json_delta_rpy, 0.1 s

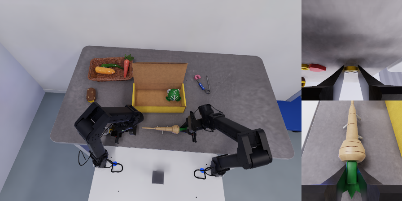R 203 -125 31, 0 67 -74, 100 4 4, 19. L 171 274 18, 0 62 -78, -100 -2 -1, 24. Camera -160 45 957, 50 2 -86, 7 -100 2

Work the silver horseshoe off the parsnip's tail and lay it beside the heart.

{"right": {"position": {"x": -0.1, "y": 0.4, "z": 0.2}, "grip": 0.00}, "left": {"position": {"x": 1.4, "y": 0.7, "z": 3.1}, "rotation": {"roll": 0.4, "pitch": -0.2, "yaw": -0.2}, "grip": 0.45}}
